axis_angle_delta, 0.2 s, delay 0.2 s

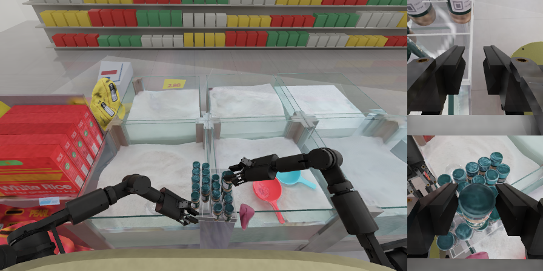R 565 -110 248, 34 61 -71, 87 -49 0, 39. L 472 31 50, -2 -64 -77, -100 1 2, 20. Base. Camera 117 2 901, 71 -1 -70, 0 -100 1

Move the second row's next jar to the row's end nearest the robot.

right position: 0.4 -0.5 0.1; rotation: 0.82 -0.17 0.55 0.1; gripper: 3.3
left position: 0.1 0.1 5.6; rotation: -0.08 0.44 0.90 1.0; gripper: 5.5
base: 0.0 0.0 0.0
